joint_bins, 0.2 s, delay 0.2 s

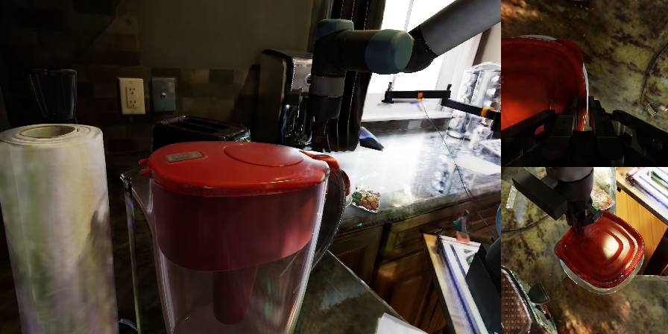R joints -213 -89 125 -125 -90 -38, 428 -115 127, -1 1 -100, 10 -100 -1, 11. Camera 358 587 370, 30 -88 -37, -94 -34 6

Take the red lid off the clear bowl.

128 128 128 128 128 128 0
